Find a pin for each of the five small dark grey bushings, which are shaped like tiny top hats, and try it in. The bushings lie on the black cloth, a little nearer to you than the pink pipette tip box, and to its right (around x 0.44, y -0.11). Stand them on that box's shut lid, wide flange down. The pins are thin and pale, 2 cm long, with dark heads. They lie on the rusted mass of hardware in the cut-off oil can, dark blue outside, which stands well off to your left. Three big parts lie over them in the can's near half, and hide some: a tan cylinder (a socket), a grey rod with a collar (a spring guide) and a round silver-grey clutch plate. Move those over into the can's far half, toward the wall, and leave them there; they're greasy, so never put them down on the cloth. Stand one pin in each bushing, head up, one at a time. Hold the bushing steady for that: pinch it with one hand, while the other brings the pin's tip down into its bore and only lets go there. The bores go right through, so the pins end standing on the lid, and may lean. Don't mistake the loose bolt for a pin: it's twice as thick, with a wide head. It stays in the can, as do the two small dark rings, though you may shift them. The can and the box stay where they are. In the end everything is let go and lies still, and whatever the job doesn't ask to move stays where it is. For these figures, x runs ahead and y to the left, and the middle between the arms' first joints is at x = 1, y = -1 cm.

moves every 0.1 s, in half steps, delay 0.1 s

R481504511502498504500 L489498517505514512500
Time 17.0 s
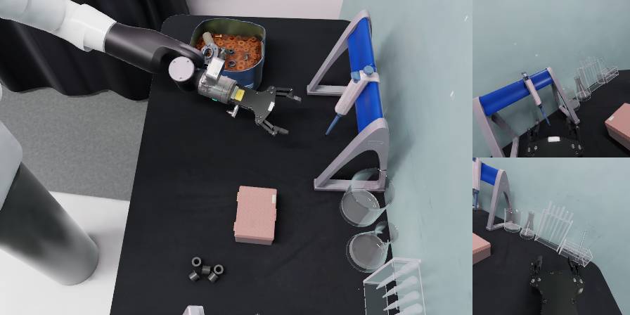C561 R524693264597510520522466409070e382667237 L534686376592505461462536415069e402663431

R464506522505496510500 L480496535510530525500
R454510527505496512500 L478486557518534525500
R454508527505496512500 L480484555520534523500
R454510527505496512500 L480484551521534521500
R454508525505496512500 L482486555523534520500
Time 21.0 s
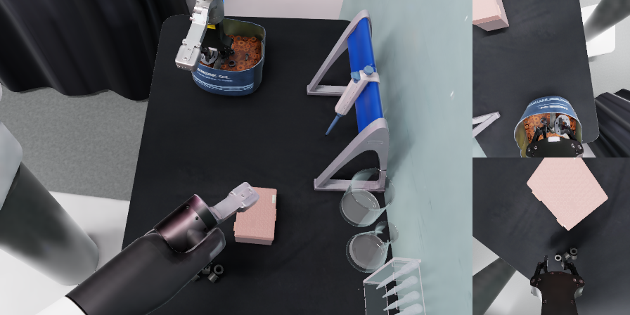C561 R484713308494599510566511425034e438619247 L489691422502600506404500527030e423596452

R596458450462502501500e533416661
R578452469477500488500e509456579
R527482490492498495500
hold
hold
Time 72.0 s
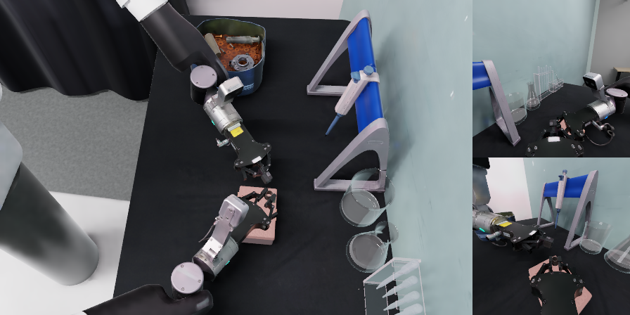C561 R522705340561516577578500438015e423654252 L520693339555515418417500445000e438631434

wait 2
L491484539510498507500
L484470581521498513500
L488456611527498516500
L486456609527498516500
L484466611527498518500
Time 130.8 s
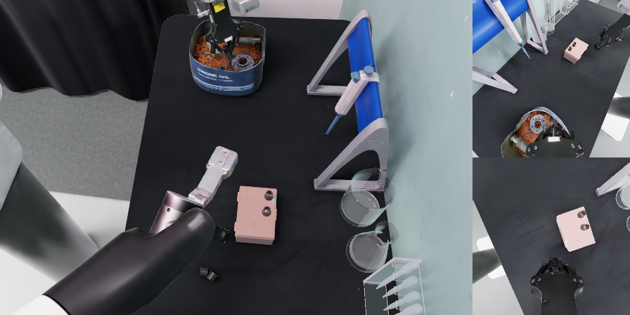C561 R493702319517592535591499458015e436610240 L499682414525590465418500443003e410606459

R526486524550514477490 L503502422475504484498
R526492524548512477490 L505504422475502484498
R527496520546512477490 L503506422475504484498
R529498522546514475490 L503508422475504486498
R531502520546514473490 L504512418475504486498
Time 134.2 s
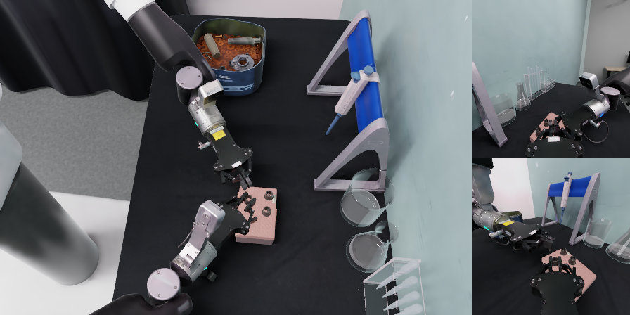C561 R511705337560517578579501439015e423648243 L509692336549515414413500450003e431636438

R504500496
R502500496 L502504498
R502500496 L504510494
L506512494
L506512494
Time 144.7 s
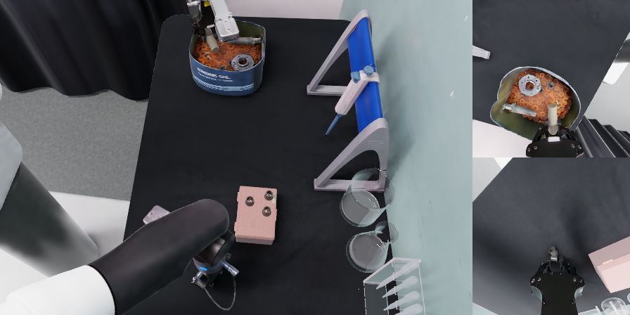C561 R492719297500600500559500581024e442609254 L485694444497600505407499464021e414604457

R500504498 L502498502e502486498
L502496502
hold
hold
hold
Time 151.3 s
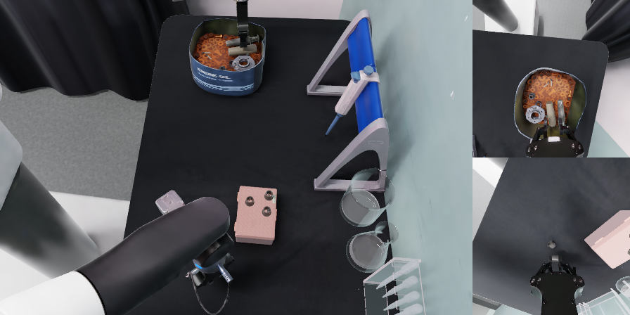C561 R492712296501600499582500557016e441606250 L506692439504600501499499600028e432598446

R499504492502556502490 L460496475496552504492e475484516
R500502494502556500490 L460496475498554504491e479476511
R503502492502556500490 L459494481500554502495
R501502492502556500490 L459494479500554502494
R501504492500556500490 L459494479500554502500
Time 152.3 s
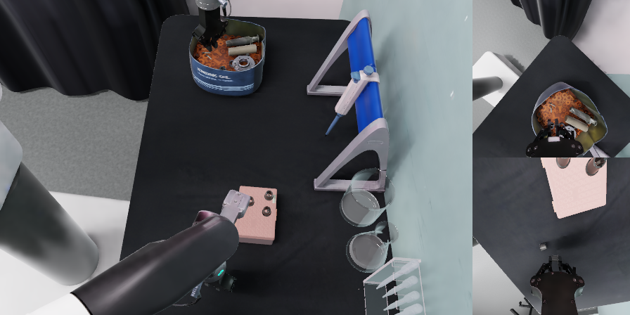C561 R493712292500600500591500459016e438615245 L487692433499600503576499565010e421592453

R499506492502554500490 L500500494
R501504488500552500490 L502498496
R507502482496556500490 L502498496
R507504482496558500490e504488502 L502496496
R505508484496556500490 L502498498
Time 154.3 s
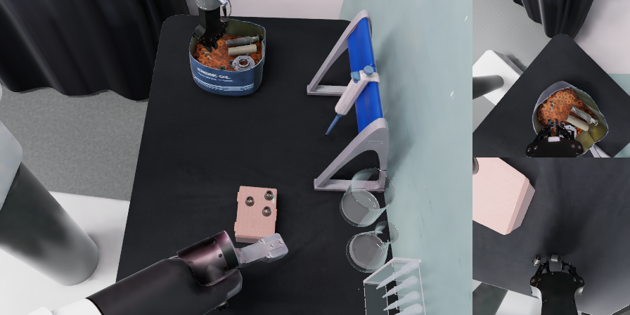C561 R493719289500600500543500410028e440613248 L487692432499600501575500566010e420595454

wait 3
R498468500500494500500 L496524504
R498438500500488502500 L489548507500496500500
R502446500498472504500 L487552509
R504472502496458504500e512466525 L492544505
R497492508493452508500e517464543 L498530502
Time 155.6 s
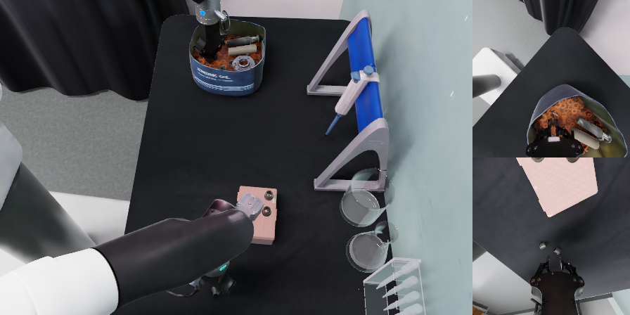C561 R492710292494599491587500451028e443600259 L486703432499600501574500567010e422600453

R498498502488446503500 L498504504
R498500502488446503500e503498514 L500504504
R498500502488448501500e502504502 L500502504
R493504512492450501500 L500502504
R493502508490448501500 L498502504
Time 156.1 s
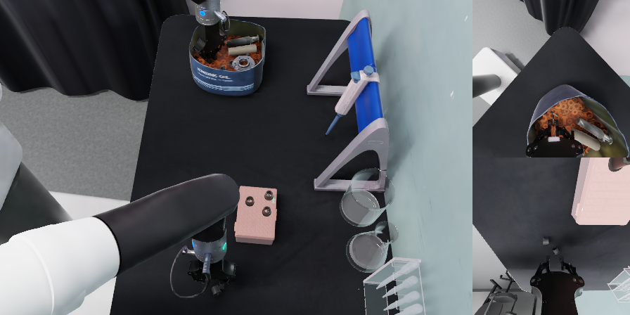C561 R492710292500598479600499497028e444597265 L486703433499600501574500567009e422600454

R496500506488446499500e500496500 L498502502
R498500504488446497495e499502488
R491504509492448497495
R492504505496470500500
R498500500498492500500
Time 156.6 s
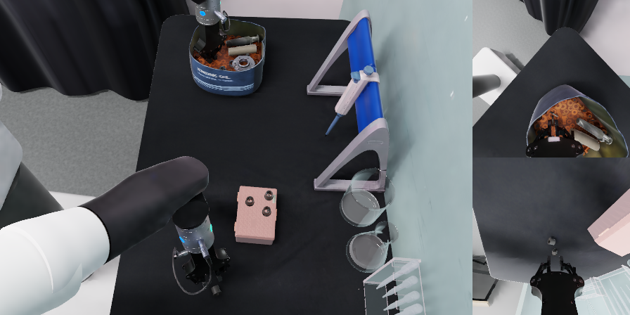C561 R491710294513595473591500541023e444595266 L486703433499600501574500567009e422600454

hold
Re501506492
Re501506492
hold
hold
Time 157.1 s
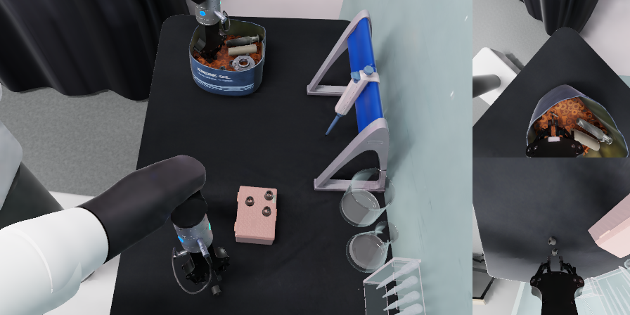C561 R491710294513595473590500543023e444595266 L486703433499600501574500567009e422600454

hold
hold
hold
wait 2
R504520494500506500500 L498504500500500500491
R509540491500512500500 L500506500500500500491
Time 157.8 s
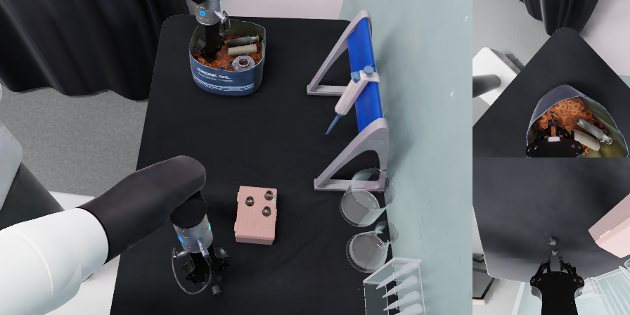C561 R492711294513595472591500542023e444596265 L486703433499600501574500567006e422600453

R505546490500508500500
R503540492e501554482
R502528494e498550476 L502498494
R494526498 L505494490
R498516500 L509496487
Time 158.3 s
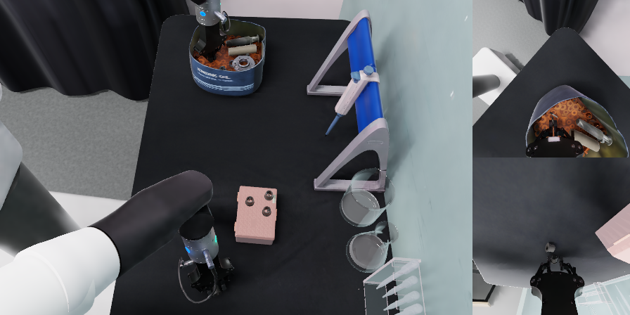C561 R493719291513595472592499539023e445606263 L486704433499600502574500567003e422600453

R500510498 L515496483
R502506500 L517496481
R500504500e497520488 L517496481
Re497520486 L513498485
R496504502 L511498491
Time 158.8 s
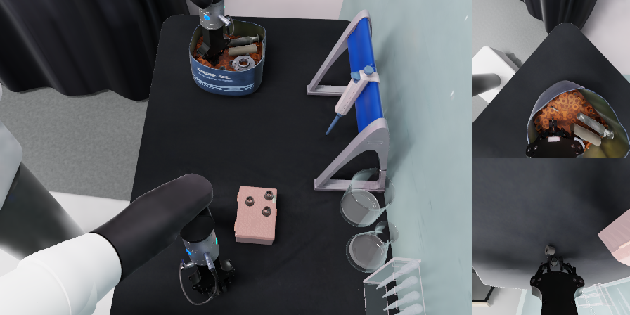C561 R494721291513595471592499539023e445609262 L488704429498600502574500567003e425600451

R498502504 L508498495500500500514
R498502502 L506496496500500500508
R498502502 L504498496500500500506
R498502502
R498502502
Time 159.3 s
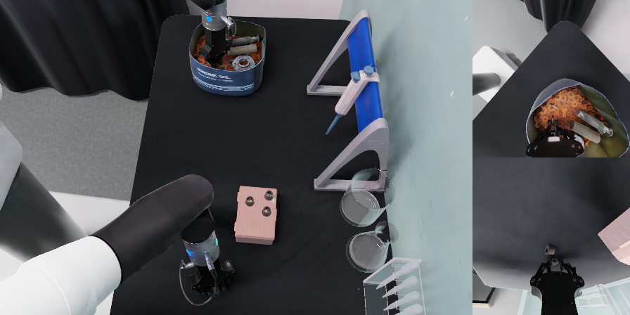C561 R494721291512595472593499538023e444610261 L490703429498600502574500567009e426600451

R498502502
R498502502 L496500504
R498502502 L491500509
R498502502 L487500513
R498502502 L485500513
R498502502 L485500513
R498502502e499512492 L485502513
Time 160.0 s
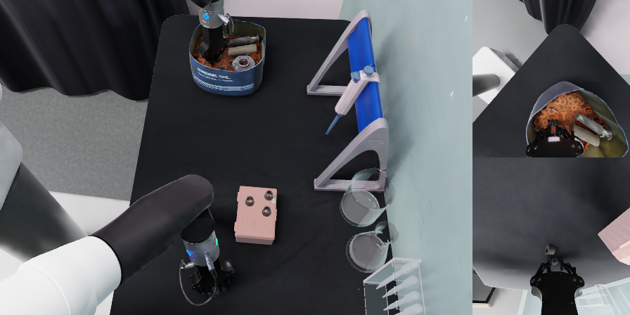C561 R494721291512595472593499538023e444610261 L488703431499600502574500567009e424600452

R498502502e499512492 L491502507
R496502502 L494502504
R496502502 L496502502
L496502502
L496502502
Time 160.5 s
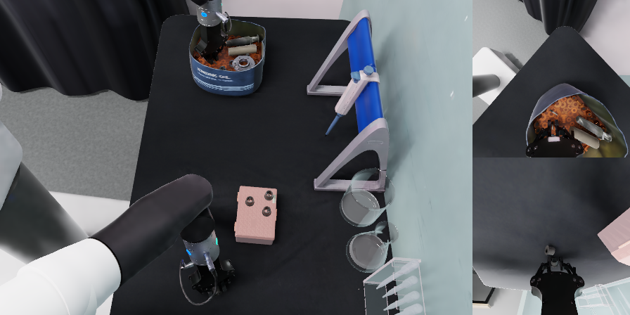C561 R494721291513595472592499538023e444611261 L487703432499600502574500567009e423600453

L496502502
L496502502
L496502502
R498502500500500502477 L494500504
R498502500500500502477 L494498506
R500500500500500500486 L494500506
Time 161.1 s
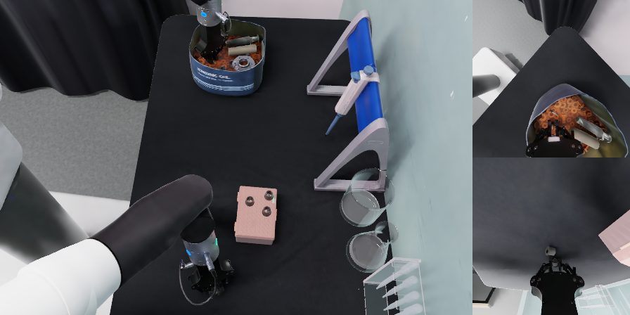C561 R493721291512595472592500538015e444611261 L487703432499600502574500567010e423600453

R500500500500498500486 L496504504
R500490500500500500486 L496504504500500500491
R500480500 L496504504500500500491
R502462500 L498502500
R506448498
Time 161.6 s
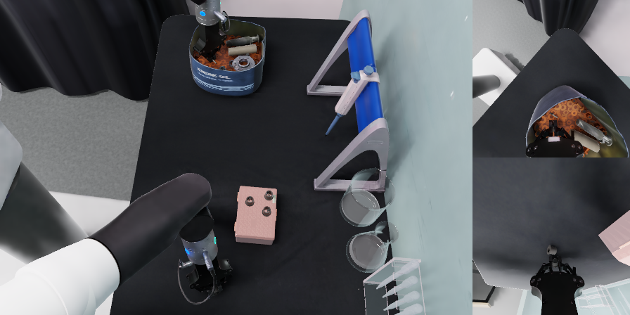C561 R492719291511595472592500538015e444610260 L486704433499600502574500567003e422600453

R508462499 L500486500
R508482499 L500470500
R502496498 L502474498
R502496498 L504474496
R502496498 L500474498
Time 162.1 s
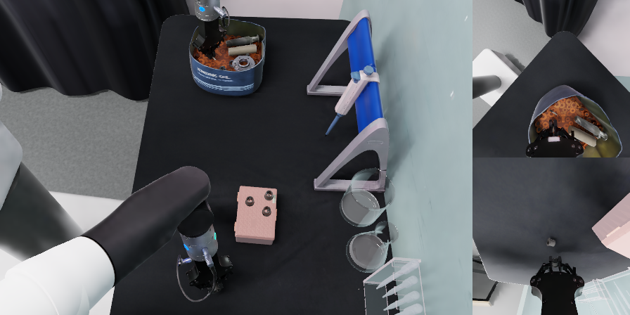C561 R493714291512595472592500538015e444607259 L485700433498600502574500567003e421599454

R502496498 L504472498
L504478498
L504480498
L502482498
L502482498
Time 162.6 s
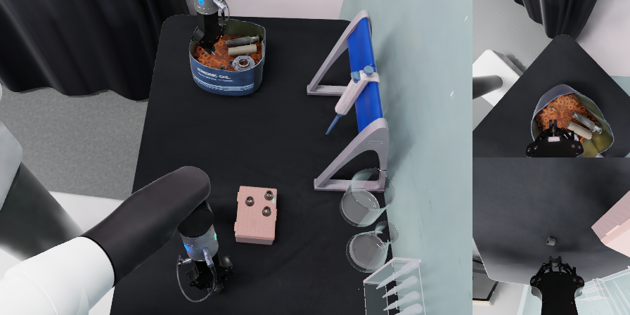C561 R493714291512595472592500538015e444606259 L486695433498600502574500567003e419598455

L502480498
L502486498
L502492498
hold
L502496498
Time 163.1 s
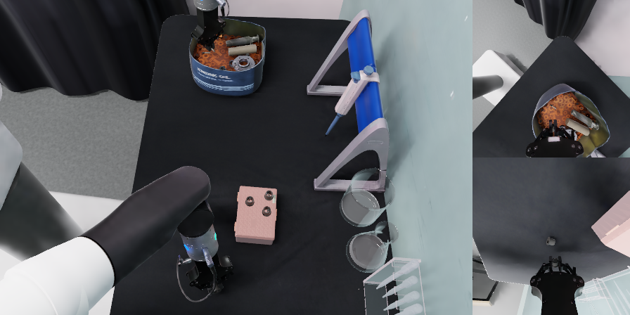C561 R493714291512595472592500538015e443606258 L486693433498600502574500567003e419597455

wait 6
R505482508522504508490 L502480494498478500498
R511464517545508517490 L503462490498454498498
R523452514555514518490 L507468484500444500498
R525454514553516518490 L505484480504444506498
R523466518551520516490 L509486489509438511498e553424452
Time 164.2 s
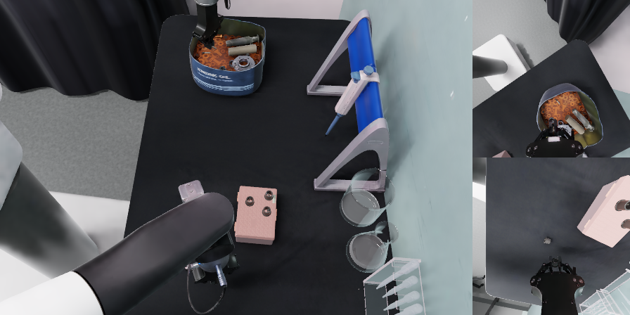C561 R495707295499600502594500533015e440606249 L486688430498600499553502585003e419596454

R523474520549524513490 L511482493511430513498e553438452
R523484522549528511490 L507482490511422515498e551450451
R524488524547530509490 L507484486509418519498e549464453
R526492524548534505490 L505484482507412521498e545476457
R526492526548536503490 L505484480506410522498e541486463
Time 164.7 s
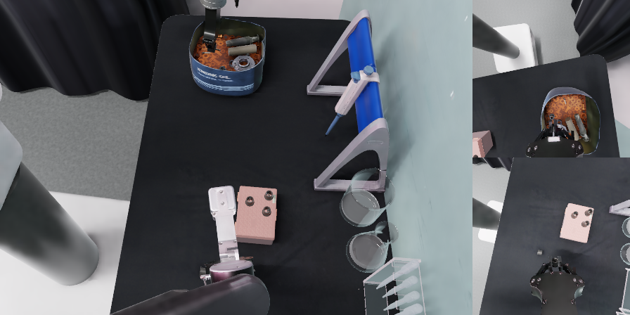C561 R501699302495589546599500511015e436614241 L488686426492600498515503599003e427587447

R526496524546536499490 L502486476504410524498e536494468
R526500526544536497490 L498488474500410524498e530498474
R522502528544538495490 L498490472498416524498e523504482
R522502528545538493490 L502494476497426520498
R522504528543538491490 L508498474495442514498
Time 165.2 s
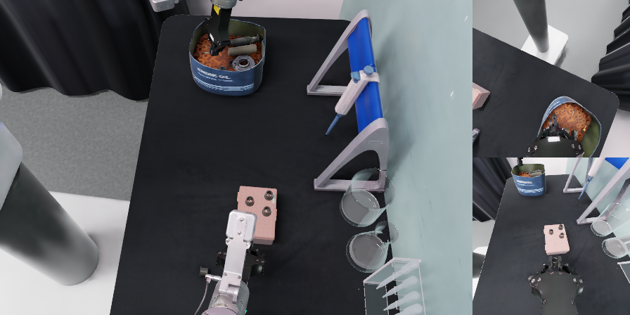C561 R509696310519562576597499477015e428626233 L489683419481597488452502588003e433586443

R522504528541538489490 L508498474493446512498
R520504531541536485490 L508498470491448511498e493534518
R518506529539536483490 L508500470491448511498e488542523
R516516529531532484490 L511500457483448511498
R514522533527526486490 L511500455483450511498
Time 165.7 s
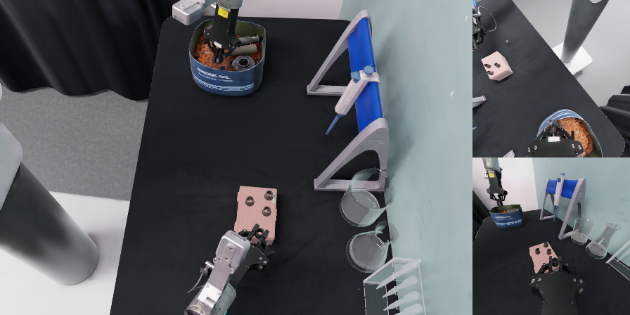C561 R517695316552528580584499446015e420639231 L491682411481594470416501555003e432591444

R514536533517514491490 L513500451481452509498
R512552529506506498490 L514500445479456509498e485528519
R509540517 L514502437478458506498e487532517
R501524510 L517504427474460506498
R498516502 L518506413470466506498
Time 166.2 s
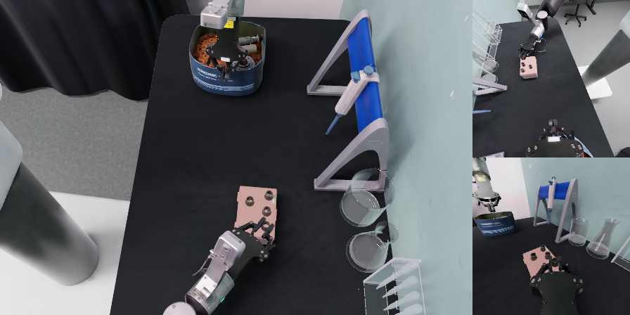C561 R520702322561517577578500438015e420648240 L496681396492585447401501516003e431596447

R498512504 L523508403466468504498
R498510504 L523512395464472502498
R498508506 L524514391464474502498
R496506504 L522514389462474499498
R496504504 L522514389462474497498e513554489
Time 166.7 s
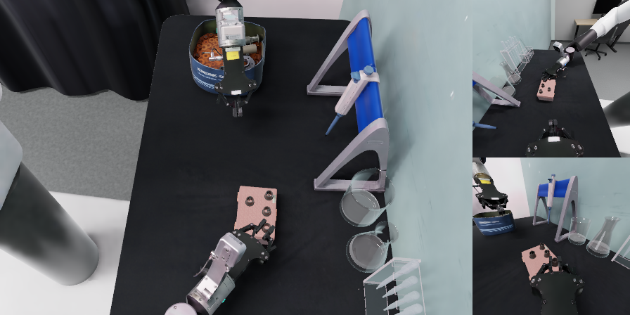C561 R521704321561517577578500438015e420649241 L504682371511564424401502487003e433603446

R496504504 L520516389464476496498e515560485
R496504504 L520514385462476493498
R496504504 L518520385464476494498
R498502504 L518524387466476494498
L516530387468478492498
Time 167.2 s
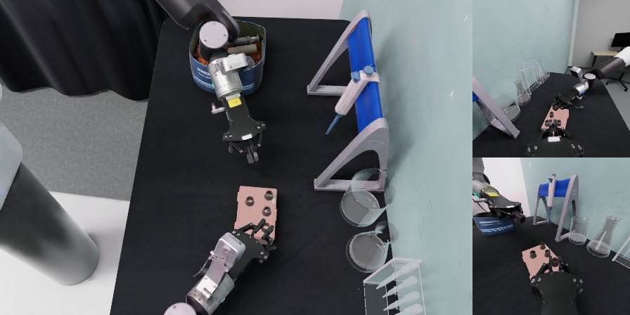C561 R520704322561517577578500438015e420649241 L513684343535535413407502463003e437617440

L516536389469478490498
L514542411480484493498e519580433
L511542433490492497498e510564441
L512522469496496500498
L503512488
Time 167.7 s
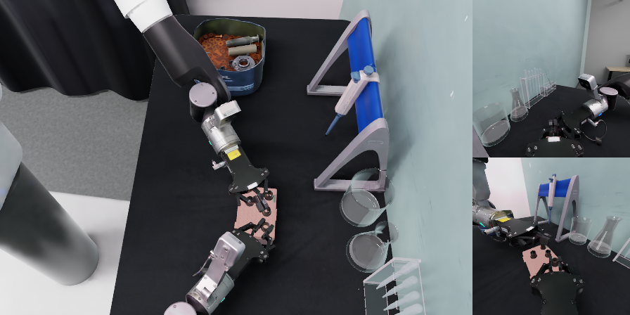C561 R520704322561517577578500438015e420649241 L517690322549515414413501451003e443632426

L502504502
L498504500
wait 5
R500504500
R500508500
R500500500
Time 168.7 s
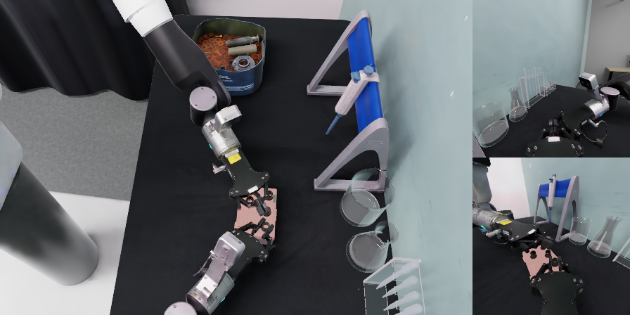C561 R520704322561517577578500438015e420650241 L518691321549515414413500450003e443634424

R500500500
R500498498
hold
hold
hold
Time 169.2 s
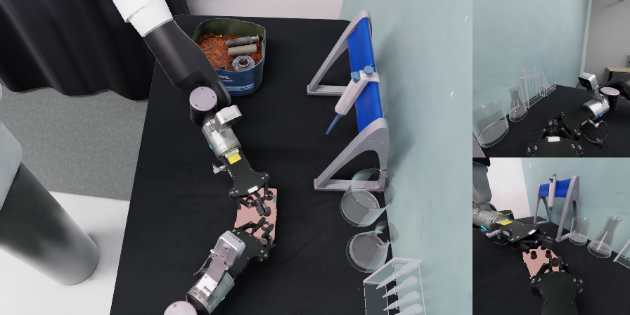C561 R520704323561517577578500438015e420650242 L518691321549515414413500450003e443634424

hold
L502504498
L506510494
L506510494
L506510494
L506510496
L504508496
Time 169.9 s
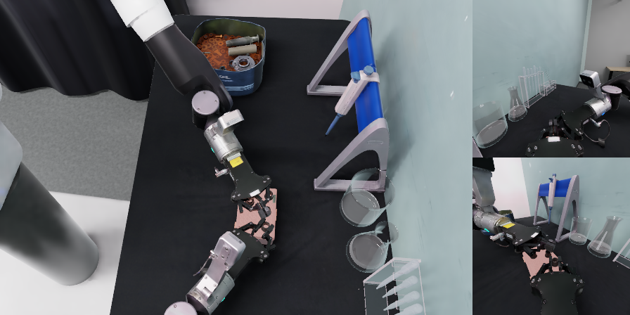C561 R520704322561517577578500438015e420649241 L519694320549516414413500451003e444635422

L504510496
L506510494
L506510494
L504510496
L502512498
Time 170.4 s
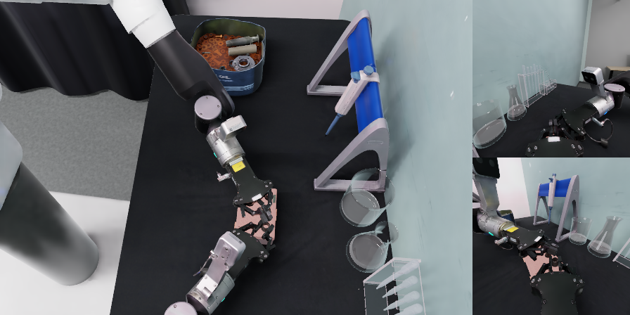C561 R520704322561517577578500438015e420649241 L520696319549516414413500451003e444637419

L502510500
L502510500
L502510500
L500512500
L500510500
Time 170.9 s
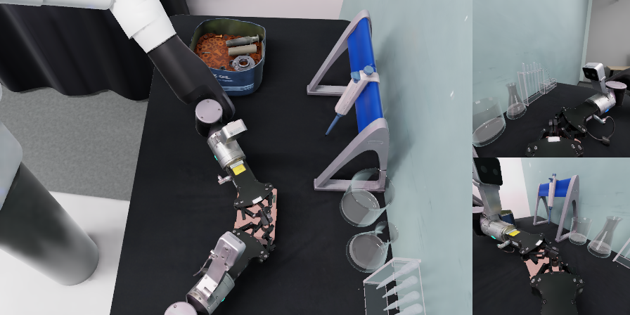C561 R520704322561517577578500438015e420649241 L520699319549516414413500451003e444639418

L500506500
hold
hold
hold
L502500502498500500514
L500500502498500500508
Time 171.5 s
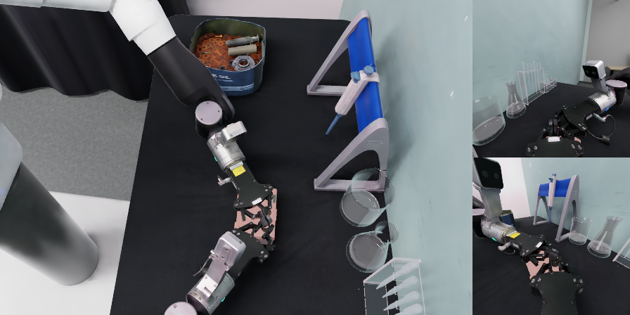C561 R520704322561517577578500438015e420649241 L520700319549515414413500451004e444640417

L500500500500500500505
hold
hold
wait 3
R500500502500500498514 L493476516502502500500
L486454531504502502500
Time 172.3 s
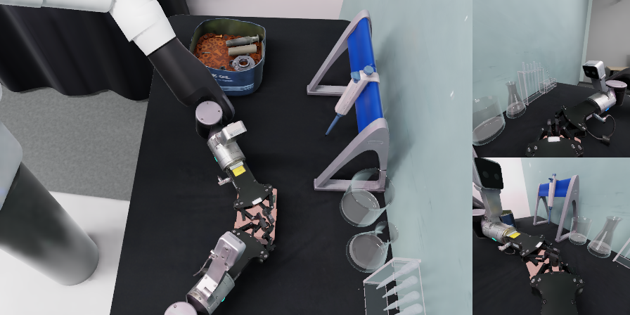C561 R520704322561517577578500438016e420649241 L519700319549515414413500451010e444638418

R500500502500500500507 L481446569516510507500
L473452594525522512500
R491486491 L478452613531524512500
R483472481 L478456613531524512500
R476460468492496505500 L474464612533524510500e466440558
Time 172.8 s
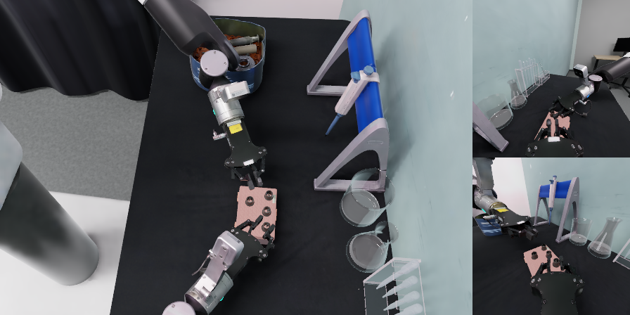C561 R519703322561517577578500438024e420648239 L512689338532536412406499465010e440622435

R470454466485492511500 L476474617534524506500e467450546
R468468468473486516500 L478478615532524506500
R462492471462480523500 L478486617534524504500
R462502475456476523500 L478490619536524502500
R466502476456476523500 L476490619536524502500
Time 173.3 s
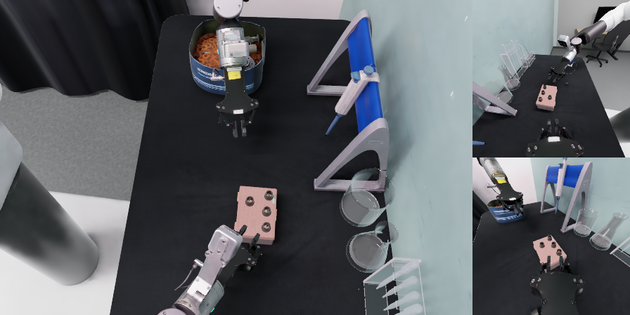C561 R510699315547544577585501447024e418635227 L504685366508563423401500489010e434609445

R466504476454478521500 L478490617536522500500
R468504476453478519500 L476492617534522498500e479480517
R465506480453476519500 L476492611532526496500e483482513
R465508482453476517500 L477492605530530496500
R465510482451476513500e540464533 L479494595528534494500
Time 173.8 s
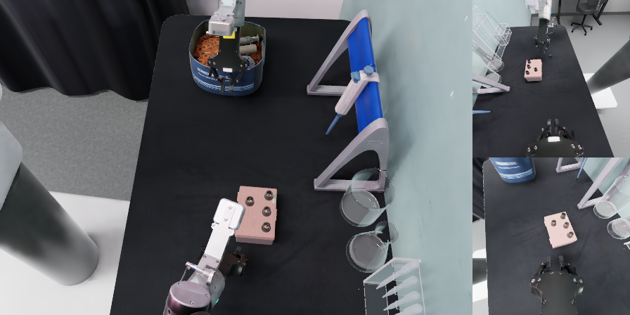C561 R500703308521580557594501465024e425622229 L496684395492584447401500514010e429603449

R465512482449476513500e541466539 L480498589527538492500
R463514483451476511500 L481500579523542492500
R465516482449476509500 L481500573521544491500
R463518477447476508500 L483504567519546489500
R463516481447474506500 L484504561517548489500e496472500
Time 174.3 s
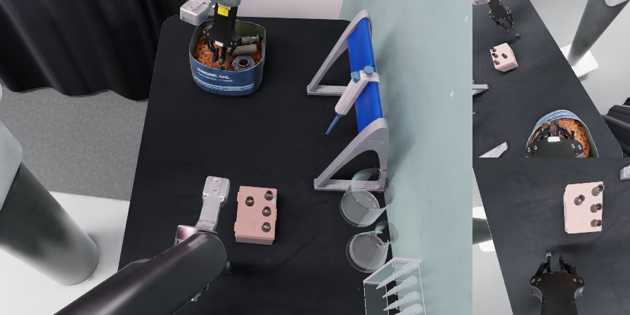C561 R490707301503598518599500485024e434613238 L491684416484594471413501550010e428599449

R481508489468484502500 L484506553515552489500e496470498
R494502500490494499500 L486504551515556489500
L487506545511556489500
L485508545507556486500
L485510543505556486500
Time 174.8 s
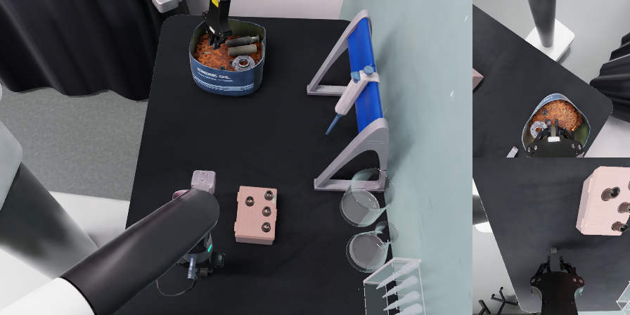C561 R487709300501600500600499494024e439609246 L488686430486599492448500585010e425596451

L487510537503554486500
L490524527503550486500
L489540519501546488500
L488530505498526496500
L488512499498506502500
